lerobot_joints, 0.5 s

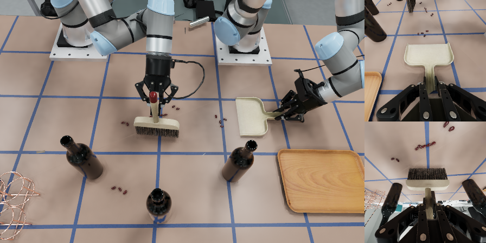R joints 127 -72 124 -181 -119 211, 476 -8 164, 70 -6 -71, 9 100 0, 20. L joints -43 -105 -127 -64 68 143, 397 458 24, 0 -55 -83, -100 1 -1, 27. Camera 872 47 801, -49 4 -87, 1 100 4
{"right_j1.pos": 127.2, "right_j2.pos": -71.6, "right_j3.pos": 123.8, "right_j4.pos": -180.6, "right_j5.pos": -119.4, "right_j6.pos": 211.3, "right_grip.pos": 23, "left_j1.pos": -42.7, "left_j2.pos": -105.4, "left_j3.pos": -126.8, "left_j4.pos": -63.8, "left_j5.pos": 67.6, "left_j6.pos": 143.1, "left_grip.pos": 30}

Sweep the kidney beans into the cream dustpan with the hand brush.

{"right_j1.pos": 125.7, "right_j2.pos": -68.8, "right_j3.pos": 118.1, "right_j4.pos": -174.4, "right_j5.pos": -123.1, "right_j6.pos": 217.5, "right_grip.pos": 0, "left_j1.pos": -42.7, "left_j2.pos": -105.5, "left_j3.pos": -126.8, "left_j4.pos": -63.7, "left_j5.pos": 67.6, "left_j6.pos": 143.1, "left_grip.pos": 0}
